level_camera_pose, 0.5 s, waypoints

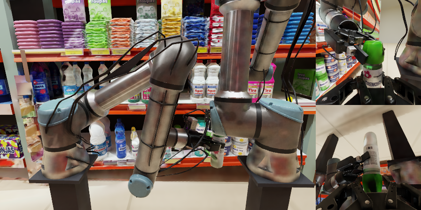R 248 288 701, -35 46 -82, 92 1 -39, 69. L 251 354 707, 92 27 28, 29 1 -96, 48. Camera 866, 0 25 97, 100 2 0
R562572425465546418592501461069 L563588427592527528529501404048

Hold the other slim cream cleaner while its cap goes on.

R562572426477582447592501462068 L563588427592526528529501404009
